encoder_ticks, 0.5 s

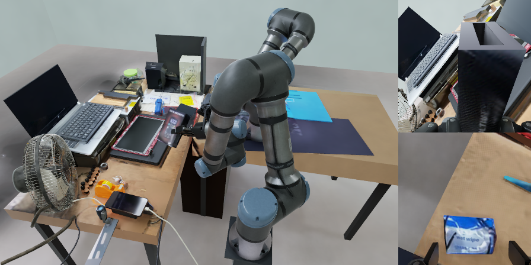R joints -37 -50 -162 -58 90 23, 203 -259 18, 0 0 -100, 48 -88 0, 84. L joints -134 -115 -143 53 120 34, 371 -46 154, 91 -18 -36, -39 -62 -68, 35. Camera 73 807 899, 17 -75 -64, -98 -22 0
1623,1475,208,1386,3074,2314,84,529,738,416,2657,3417,2433,35

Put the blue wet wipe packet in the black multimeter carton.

1639,1459,192,1417,3074,2329,56,529,738,416,2657,3417,2433,15
